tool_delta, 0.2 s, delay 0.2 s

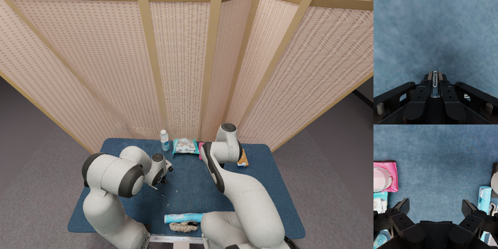R 204 847 457, 1 100 1, 2 1 -100, 85. L -167 1134 443, -3 100 -5, 75 -2 -66, 7. Camera 1171, 1 74 67, 100 -2 0

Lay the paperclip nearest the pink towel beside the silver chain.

L475495500499501490493
